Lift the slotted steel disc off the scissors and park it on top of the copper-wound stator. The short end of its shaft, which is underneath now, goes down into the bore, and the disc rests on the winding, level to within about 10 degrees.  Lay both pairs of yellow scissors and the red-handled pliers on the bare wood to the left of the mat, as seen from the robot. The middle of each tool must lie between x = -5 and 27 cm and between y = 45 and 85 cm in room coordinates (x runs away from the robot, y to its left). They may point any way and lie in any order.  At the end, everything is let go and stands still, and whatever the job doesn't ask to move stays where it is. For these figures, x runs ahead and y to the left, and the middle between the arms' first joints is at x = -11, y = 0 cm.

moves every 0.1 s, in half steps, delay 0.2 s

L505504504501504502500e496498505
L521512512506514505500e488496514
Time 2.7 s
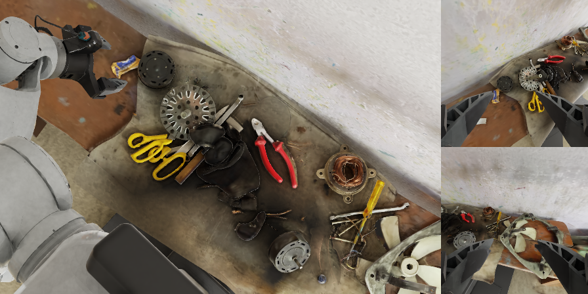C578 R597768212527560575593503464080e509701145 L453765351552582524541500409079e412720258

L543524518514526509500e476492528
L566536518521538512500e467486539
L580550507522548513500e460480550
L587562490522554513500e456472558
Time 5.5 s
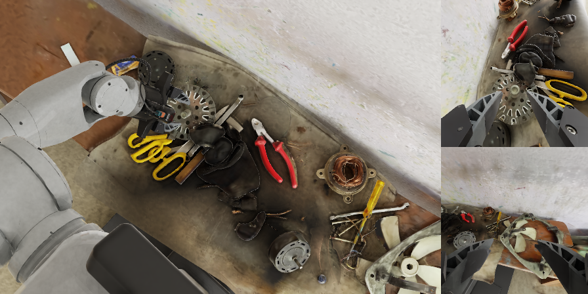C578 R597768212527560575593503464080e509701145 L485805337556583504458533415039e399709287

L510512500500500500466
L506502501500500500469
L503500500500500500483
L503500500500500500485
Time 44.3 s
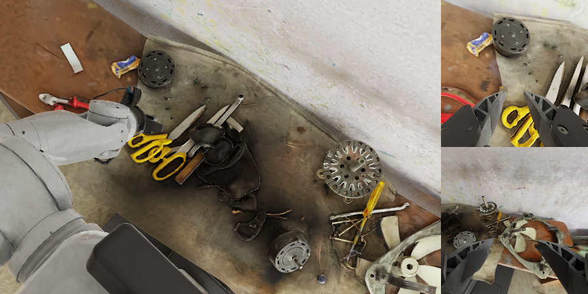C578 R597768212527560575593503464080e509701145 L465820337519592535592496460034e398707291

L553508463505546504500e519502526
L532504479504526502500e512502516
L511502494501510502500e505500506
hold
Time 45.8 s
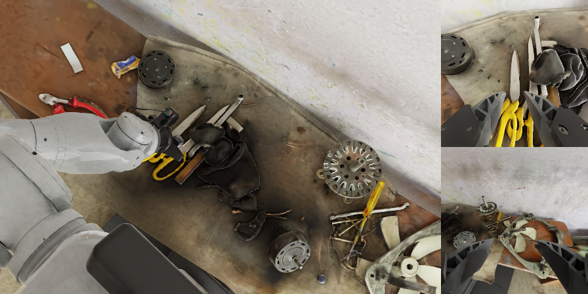C578 R597768212527560575593503464080e509701145 L478823331529591531572500431034e403709296

L504526499
L503526500
L502516499500498500473
L502504499500498500473
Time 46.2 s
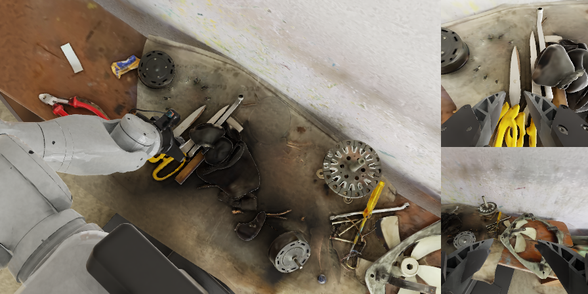C578 R597768212527560575593503464080e509701145 L478828331529591530572500431034e406711295

L502500496499500498485
L502500496499500498487
L500500497500500500487
L500500497500500500487
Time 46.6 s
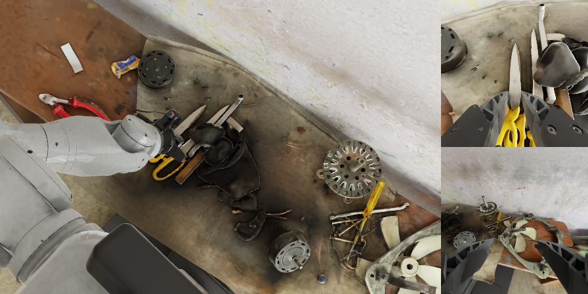C578 R597768212527560575593503464080e509701145 L479829331529591531573500431020e407712295

L500490497
L500478497
L498470504
L498470507
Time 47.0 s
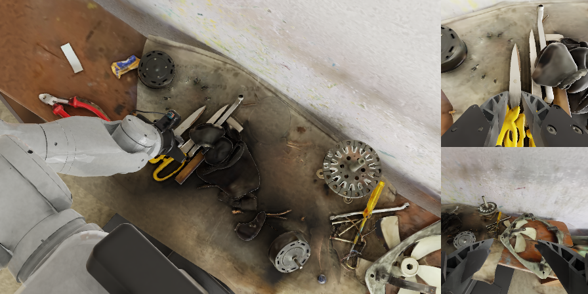C578 R597768212527560575593503464080e509701145 L478827331529591530573500431020e406711295

L496470508
L494470509
L494472509
L493472508
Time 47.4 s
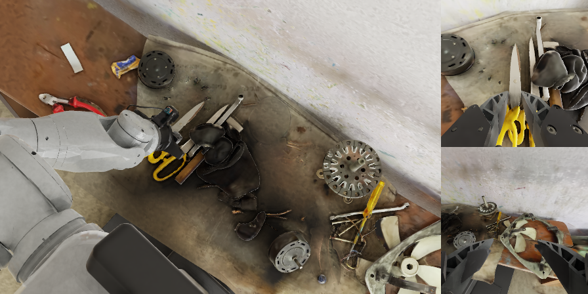C578 R597768212527560575593503464080e509701145 L477821332529591530573500431020e403708297

L495470506
L496470508
L496472508
L494472509
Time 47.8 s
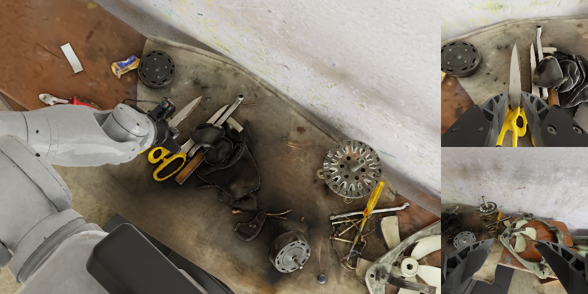C578 R597768212527560575593503464080e509701145 L476816333529591530573500431020e400704299

L496482505
L500492503
hold
hold
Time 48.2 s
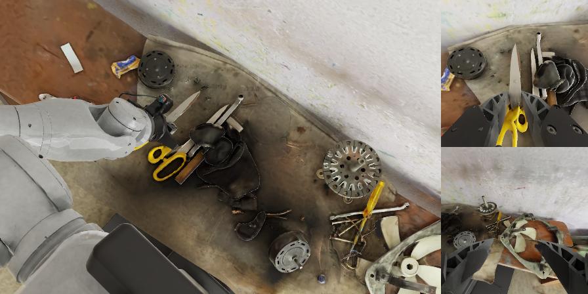C578 R597768212527560575593503464080e509701145 L476812334529591531573500431020e398702300

hold
L496500518503496500490e502502499
L487502562506486501490e509510498
L468504618510472503490e518520497
L447500664514458502490e528528497
L423496682514446502490e535532497
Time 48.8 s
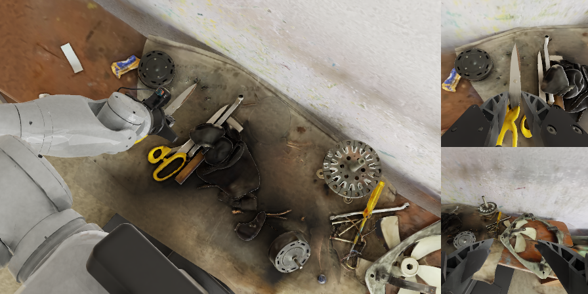C578 R597768212527560575593503464080e509701145 L472813346525590536579503439020e400704299

L397498674510438500490e540534497
L381504648503432498490e543534498
L374514609498432497490e546532498
L385522566494438492490e543528498
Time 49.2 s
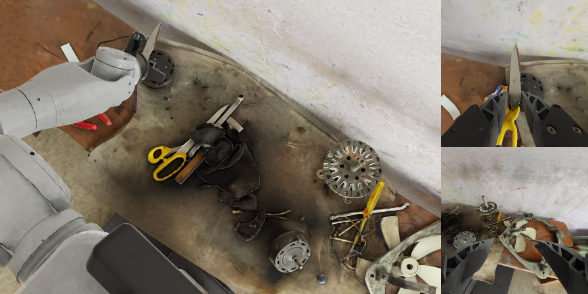C578 R597768212527560575593503464080e509701145 L453813379506588548597506476020e407710299

L403530530490446490490e536522498
L428532507491458492490e530516500
L462522499494474495490e520510500
L486510498498490497490e510506500
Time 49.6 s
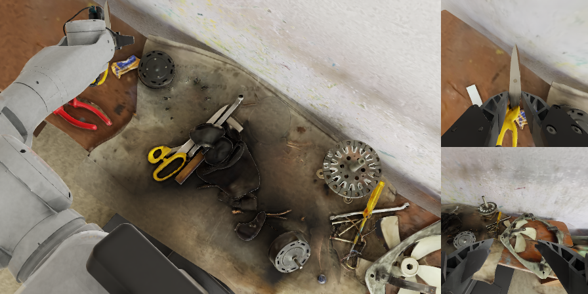C578 R597768212527560575593503464080e509701145 L433818388493590543599501514020e413714298

hold
hold
L502504496
L500502497
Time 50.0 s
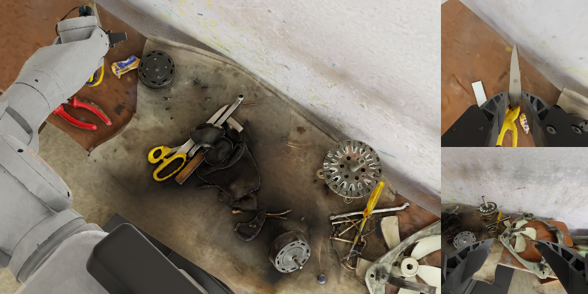C578 R597768212527560575593503464080e509701145 L431819388493591542598500518020e415715298

hold
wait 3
L502512499
L502524499
L505530496
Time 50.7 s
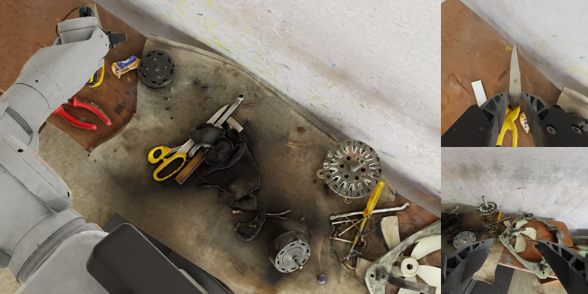C578 R597768212527560575593503464080e509701145 L431820388493590542598500518020e416715299

L503528498
L503528498
L502530499
L503522500
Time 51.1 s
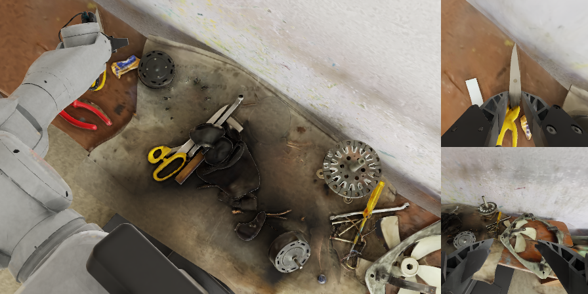C578 R597768212527560575593503464080e509701145 L431826387493591542598500518020e420716300

L503514500
L504506502500500500519
L503502500500500500519
L503500500500500500513
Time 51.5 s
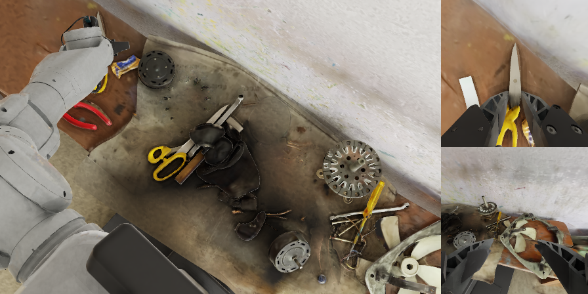C578 R597768212527560575593503464080e509701145 L431829387492591542598500518024e423717302

hold
hold
hold
hold
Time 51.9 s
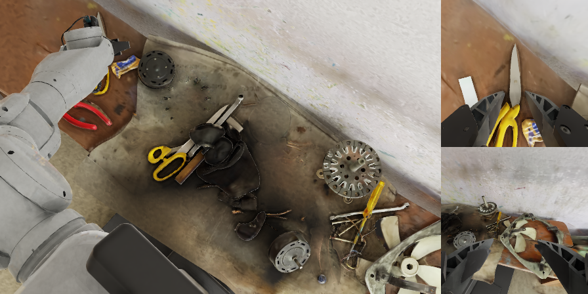C578 R597768212527560575593503464080e509701145 L431829387492591542598500518037e423717302

L502490499
L502478496
L501470494500504500500
L499470496500508500500
L501472492500514500506
L503474490503518500506
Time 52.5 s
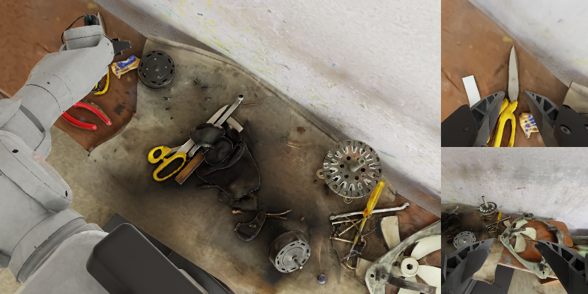C578 R597768212527560575593503464080e509701145 L432825385494591541599500516037e418716299

L505474486503522500508
L505476484500524500505
L505476486498524501507
L505476486500524500505
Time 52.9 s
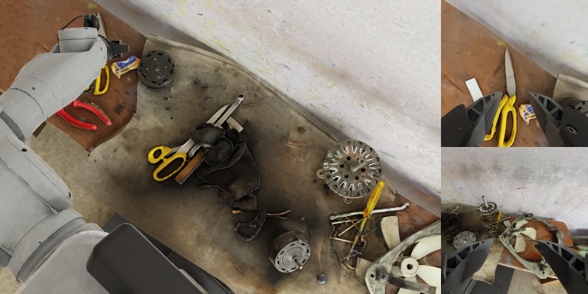C578 R597768212527560575593503464080e509701145 L434820383500591542600499502047e410713296

L506474485501524502507
L504476482500524503505
L508476484500524500507
L505476486500524500505
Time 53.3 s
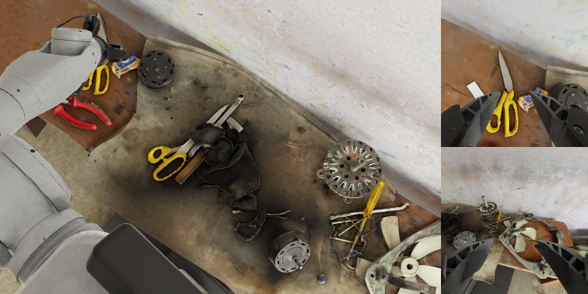C578 R597768212527560575593503464080e509701145 L435815380507591542599500485055e403709295

L505478484500524500507
L505478484500522500505
L502486489498514501500
L499494496
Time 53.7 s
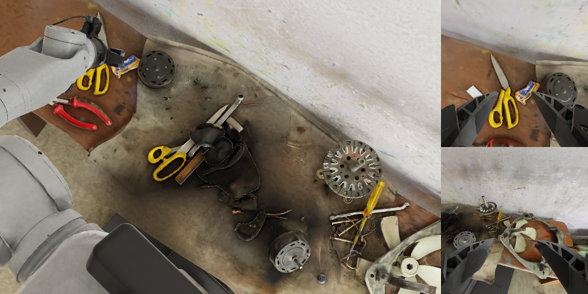C578 R597768212527560575593503464080e509701145 L437810377514591540595499469064e398704296

hold
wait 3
L512510479501508504500e498502494
L547532420502530509500e494504482
L592554339499554508500e491508467
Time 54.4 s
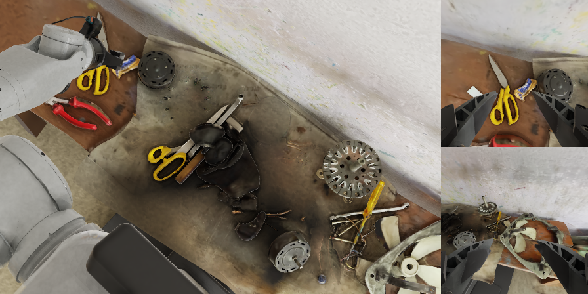C578 R597768212527560575593503464080e509701145 L437810376514591540594501465064e396702295

L624560268494568505500e487508455
L634542241492568496500e485506454
L619514262493556488500e487502460
L575498337494536489500e490500473
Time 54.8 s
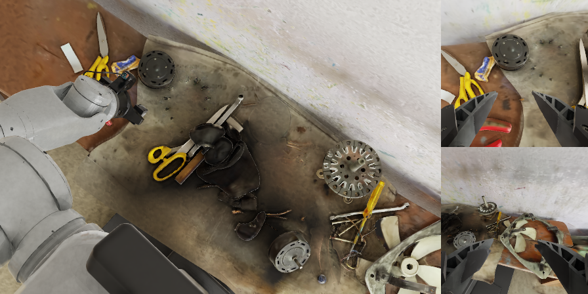C578 R597768212527560575593503464080e509701145 L460819337526591531569505428064e394703289

L532496426496514495500e496500488
L509498486
hold
hold
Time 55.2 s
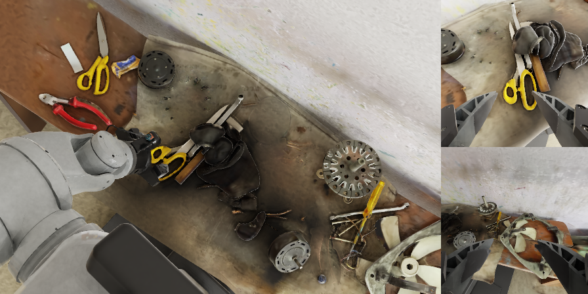C578 R597768212527560575593503464080e509701145 L469819316534591524557500418064e392703285

hold
L504510502
L504520502
L502526503
L502528503
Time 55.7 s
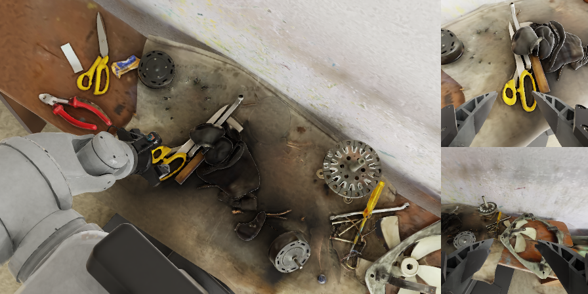C578 R597768212527560575593503464080e509701145 L469821316535590524557500418064e394705285

L502528503
L501526504500502500500
L502526506
L502526506
